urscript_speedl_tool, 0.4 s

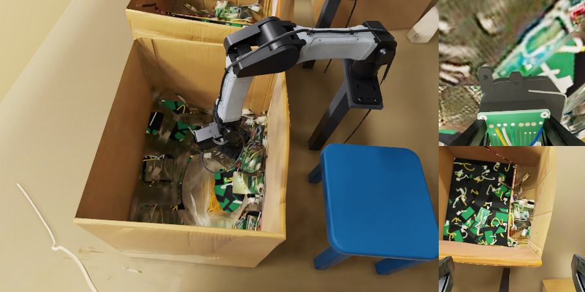R 140 285 997, -46 89 2, 8 2 100, 98. L 62 880 433, 17 98 13, 53 -21 82, 44. Camera 1014, 0 89 45, 100 0 0

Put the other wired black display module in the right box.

speedl(in_tool([0.000, 0.000, 0.000, 0.00, 0.00, 0.00]), a=5) # right
rq_move(0) # right
speedl(in_tool([-0.001, 0.008, -0.016, -0.68, 0.00, 0.01]), a=5) # left
rq_move(157) # left
